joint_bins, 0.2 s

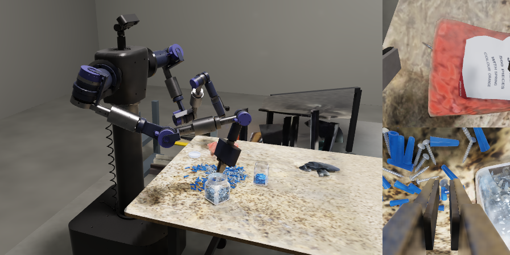R joints 157 -93 -102 -36 4 121 -21, 528 -180 63, -26 -25 -93, 69 -72 0, 8. L joints 60 95 -61 -116 14 132 -55, 434 309 154, 38 14 -91, 35 -94 0, 86. Camera 937 -1677 874, -32 88 -34, 94 34 0

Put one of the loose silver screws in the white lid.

126 120 117 118 137 123 141 0 128 128 128 128 128 128 128 245
